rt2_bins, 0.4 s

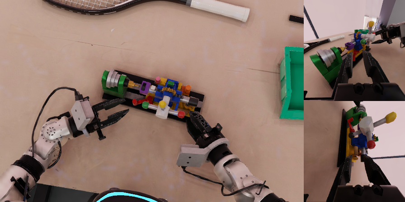R 302 -64 69, 67 66 -33, 47 -4 88, 27. L 293 98 85, 58 -81 4, -81 -58 2, 22. Camera 81 -19 936, 27 6 -96, 22 -98 0

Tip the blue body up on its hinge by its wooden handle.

0 128 128 128 128 128 128 167 128 128 128 128 128 128 184
